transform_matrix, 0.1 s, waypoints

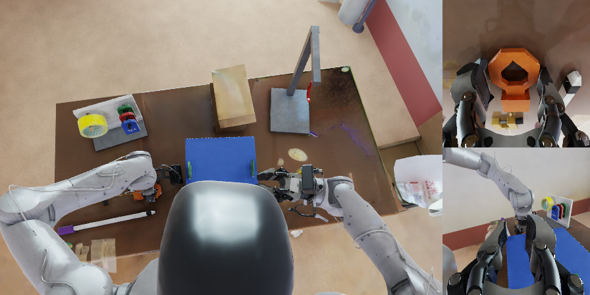R 332 -94 318, 2 97 24, 100 0 -9, 24. L 342 262 11, 0 4 -100, -96 -29 -1, 60. Camera 74 -3 1224, 35 2 -93, 10 -99 1
right matrix: 0.091 0.996 0.024 0.332 -0.239 -0.001 0.971 -0.094 0.967 -0.094 0.237 0.318; gripper: 0.024
left matrix: 0.294 -0.956 -0.003 0.342 -0.955 -0.294 0.038 0.262 -0.038 -0.009 -0.999 0.011; gripper: 0.060

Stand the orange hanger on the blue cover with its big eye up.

right matrix: 0.093 0.995 0.022 0.333 -0.239 0.001 0.971 -0.093 0.967 -0.096 0.238 0.318; gripper: 0.025
left matrix: 0.293 -0.956 -0.011 0.338 -0.955 -0.293 0.036 0.261 -0.038 0.000 -0.999 0.009; gripper: 0.020
